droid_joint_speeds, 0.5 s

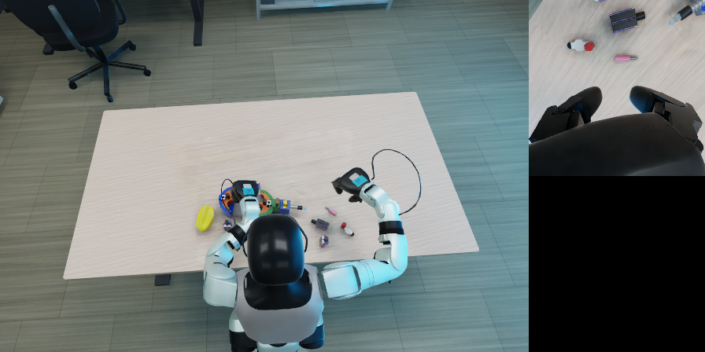R joints -28 -64 -2 12 -31 -36 27, 299 -246 174, 0 1 -100, 70 72 0, 29, tips -11 63 126, -11 100 124, -47 42 56. L joints -48 17 -47 16 83 52 -36, 352 97 73, 8 20 -98, 99 -16 5, 0, tips 8 77 122, 8 84 125, 46 40 54. Camera -112 27 1105, 47 -1 -88, -5 -100 -2

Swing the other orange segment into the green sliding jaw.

[0.00, 0.00, 0.00, 0.00, 0.00, 0.00, 0.00, 0.64, 0.000, 0.000, 0.000, 0.000, 0.000, 0.000, 0.000, 0.000, 0.000, -0.15, 0.16, -0.01, 0.30, -0.22, -0.59, 0.43, 1.00, 0.000, 0.000, 0.000, 0.000, 0.000, 0.000, 0.000, 0.000, 0.000]
